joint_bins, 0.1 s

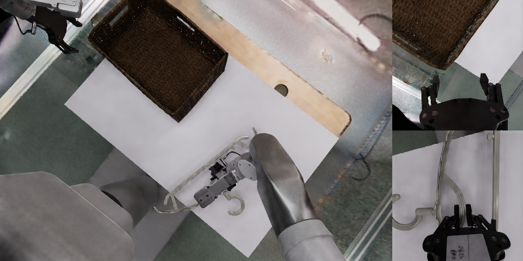R joints 85 41 -127 -93 -1 -32 57, 261 -195 48, -41 10 -91, 23 97 0, 11. L joints -105 94 115 -111 -34 42 -58, 335 358 206, 18 -31 -93, -83 -55 2, 69. Camera 277 -103 900, 8 6 -99, 61 -79 0

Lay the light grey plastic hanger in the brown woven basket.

132 130 128 124 131 129 131 0 128 128 128 128 128 128 128 255
